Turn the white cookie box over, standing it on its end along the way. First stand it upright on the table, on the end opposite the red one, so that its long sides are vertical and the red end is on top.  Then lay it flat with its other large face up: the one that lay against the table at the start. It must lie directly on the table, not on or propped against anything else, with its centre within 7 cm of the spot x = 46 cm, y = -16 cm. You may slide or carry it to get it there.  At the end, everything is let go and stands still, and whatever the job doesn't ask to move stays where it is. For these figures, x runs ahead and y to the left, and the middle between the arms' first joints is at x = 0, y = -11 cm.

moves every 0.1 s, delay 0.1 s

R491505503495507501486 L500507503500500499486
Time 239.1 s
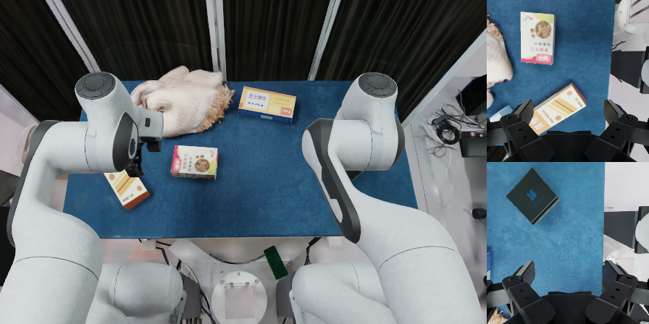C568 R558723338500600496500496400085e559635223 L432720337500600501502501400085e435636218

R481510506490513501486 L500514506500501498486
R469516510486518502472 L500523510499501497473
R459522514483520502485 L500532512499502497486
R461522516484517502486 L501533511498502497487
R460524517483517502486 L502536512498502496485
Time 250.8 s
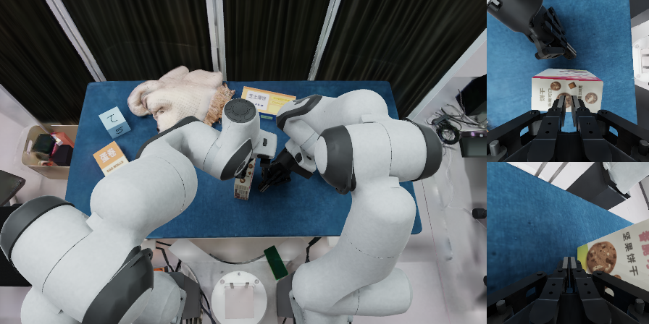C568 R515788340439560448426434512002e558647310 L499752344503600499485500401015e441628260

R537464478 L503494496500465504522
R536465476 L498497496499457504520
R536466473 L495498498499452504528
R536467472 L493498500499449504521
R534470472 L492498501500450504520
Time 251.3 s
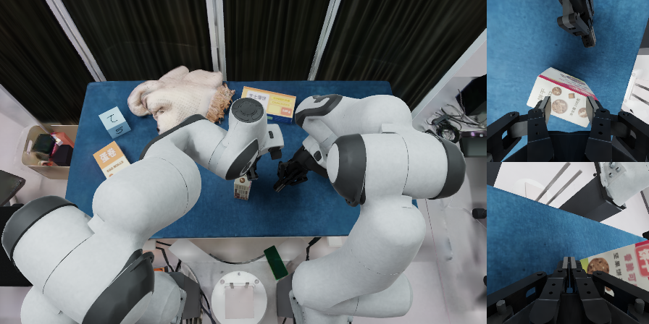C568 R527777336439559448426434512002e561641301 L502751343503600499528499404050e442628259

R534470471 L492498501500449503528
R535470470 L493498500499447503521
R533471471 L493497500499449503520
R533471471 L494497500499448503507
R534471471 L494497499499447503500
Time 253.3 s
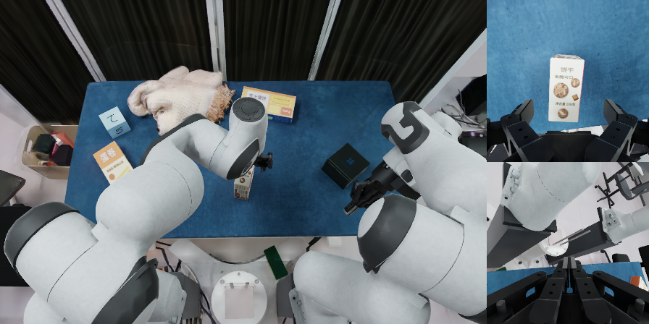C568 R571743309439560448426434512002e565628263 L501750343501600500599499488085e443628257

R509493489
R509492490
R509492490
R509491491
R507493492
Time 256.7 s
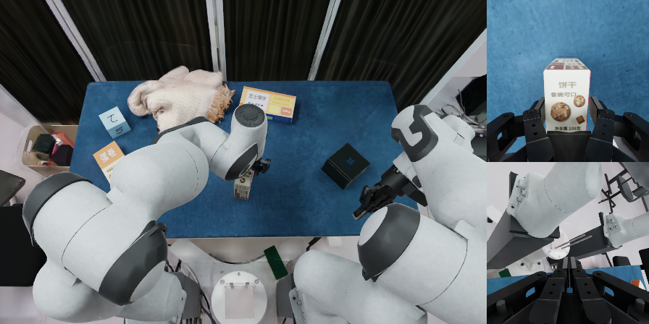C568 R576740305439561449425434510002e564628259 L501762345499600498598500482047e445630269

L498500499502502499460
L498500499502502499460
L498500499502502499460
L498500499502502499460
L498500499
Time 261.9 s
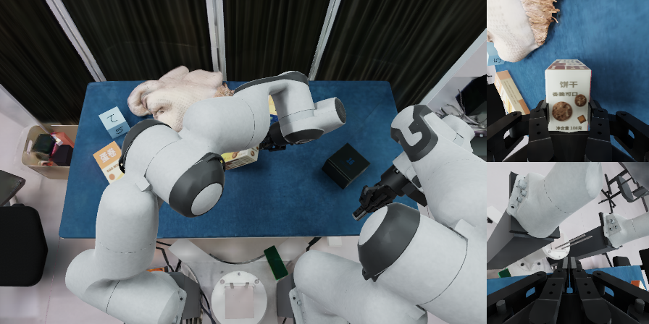C568 R576740305439561448425434510002e564628259 L505765369434575505574566486043e465654306

L510511511506501500528
L512518510506501500526
L514526510506501500513
L519536509506501500510
L523544509506500499500
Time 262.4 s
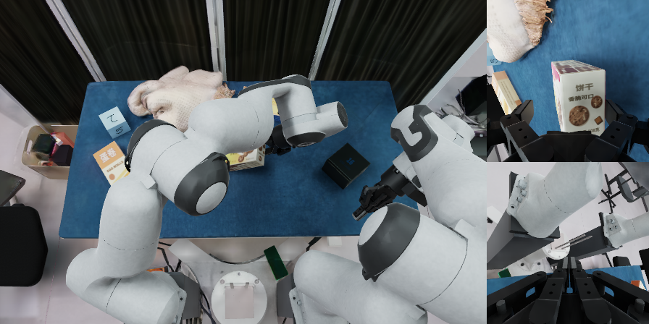C568 R576740305439561448425434510002e564628259 L507770368433574506573567486085e467657307

L520538509506500499500
L517535510506500499500
L514530512505501499500
L513523513506501499500
L514518512506501499500
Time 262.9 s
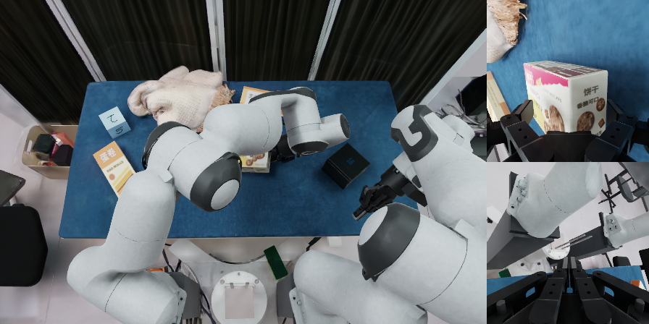C568 R576740305439561448425434510002e564628259 L512783367433574505573567486085e473665311

L515511511506501498500
L517506510506501498500
L521500510506501498500
L525495509506501499500
L525481508505500499500
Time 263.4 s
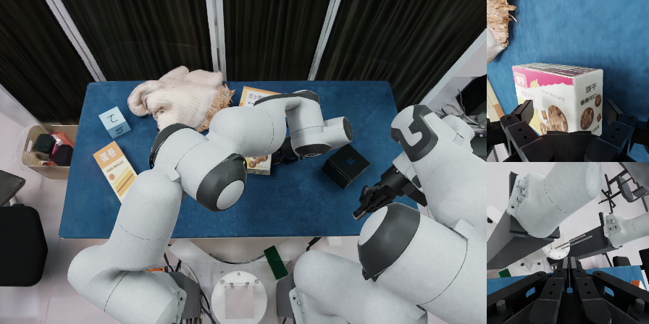C568 R576740305439561448425434510002e564628259 L516786368434575506573567486085e475668312

L524469506505500500500
L520453505504500500500
L515441503503500499500
L509432502
L505428501
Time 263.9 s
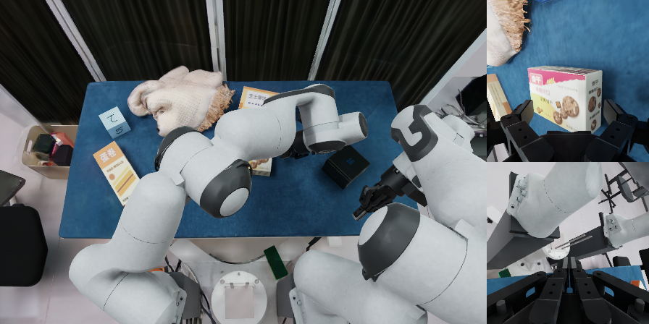C568 R576740305439561448425434510002e564628259 L522774369433573509572568489085e478667309

L501447501
L500468500
L500487499
L499499498
L499502497
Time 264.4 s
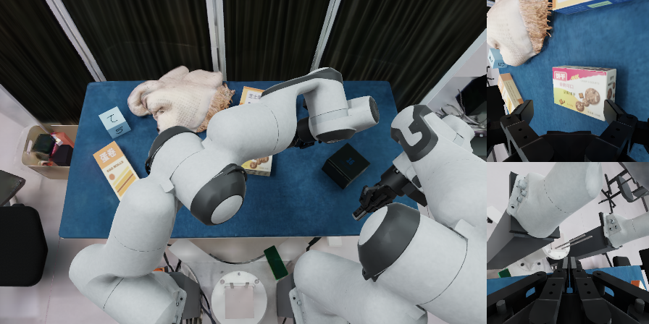C568 R576740305439561448425434510002e564628259 L523758370433574510573567489085e475660305

L499501498
hold
hold
hold
L499499502
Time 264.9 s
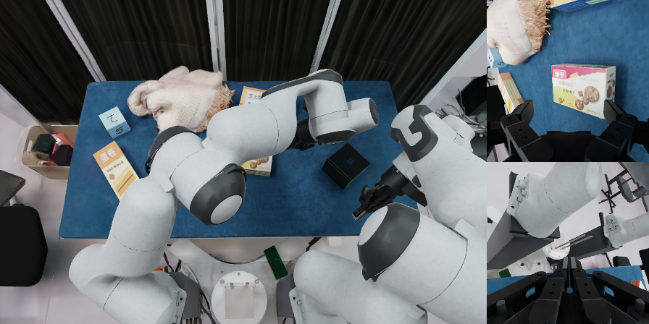C568 R576740305439561448425434510002e564628259 L523759369433574509573567488085e475660305

hold
hold
hold
hold
hold
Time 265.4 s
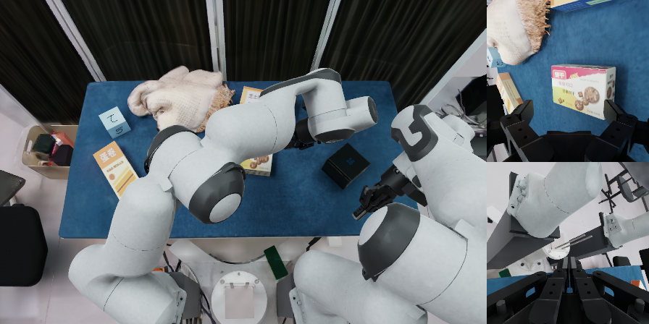C568 R576740305439561448425434510002e564628259 L523759369434575509574567489085e475660305

hold
hold
hold
hold
hold
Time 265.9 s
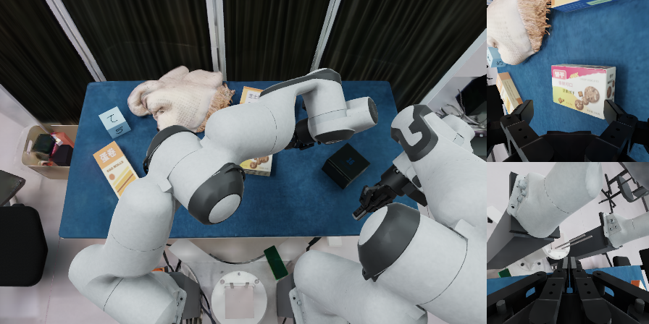C568 R576740305439561448425434510002e564628259 L523758369434575509574567489085e474659305

hold
R499500500500500500540
R499500500500500500540
R499500500500500500540
R499500500500500500540
R499500500500500500540
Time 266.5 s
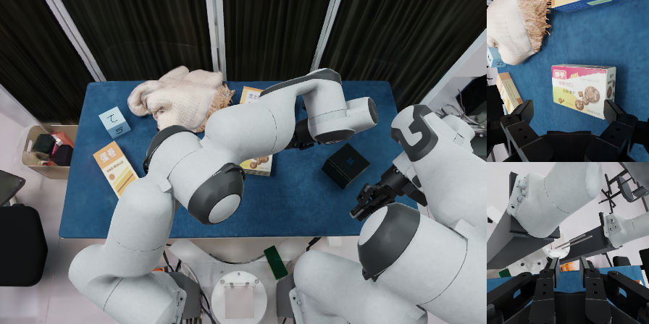C568 R576740305439561448425434510033e564628259 L523758369434575510574567489085e474659305

R499500500500500500540
R499500500500500500535
R499500500500500500523
R499500500500500500511
hold
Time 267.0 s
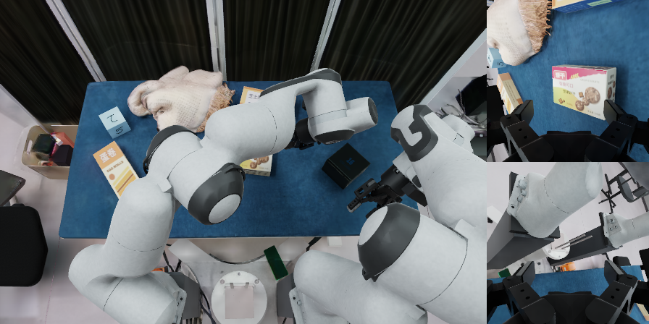C568 R576740305439561448425434510085e564628259 L523758369434574510574567489085e474659305

hold
hold
hold
hold
hold
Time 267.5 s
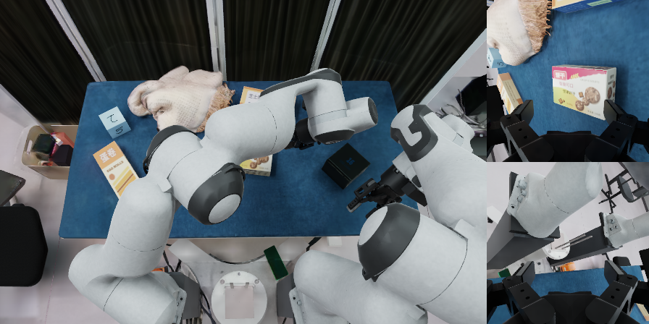C568 R576740305440561448425434510085e564628259 L523758369434574510574567489085e474659305

hold
hold
hold
hold
hold
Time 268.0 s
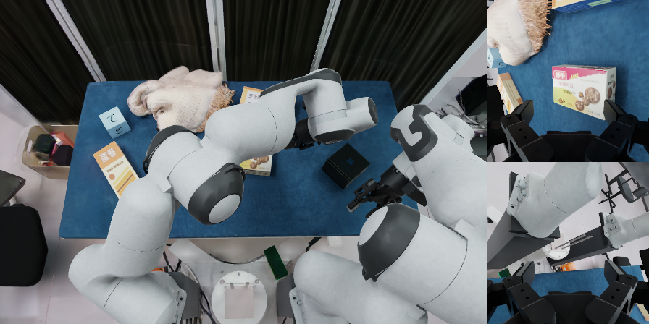C568 R576740305440561448425434510085e564628259 L523758369434574510574567489085e474659305

hold
hold
hold
hold
hold
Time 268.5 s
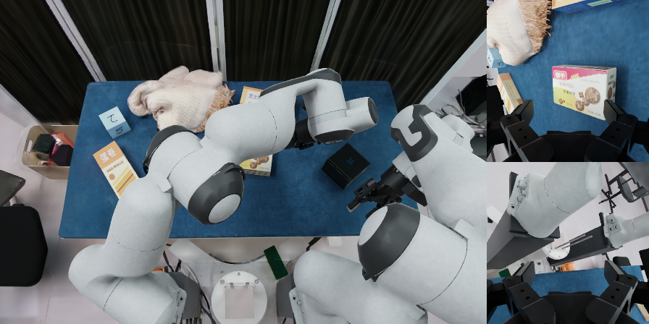C568 R576740305440561448425434510085e564628259 L523758369434574510574567489085e474659305

done
